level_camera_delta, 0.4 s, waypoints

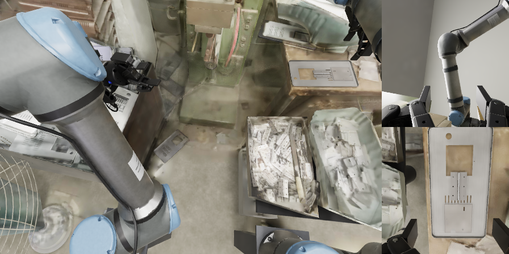R 539 600 565, 0 100 -1, 5 1 100, 87. L -132 444 360, 84 -38 -38, 34 93 -16, 57. Camera 761, -5 91 42, 100 6 0

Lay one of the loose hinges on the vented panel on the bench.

R501494499500500500501 L500500500500500500499
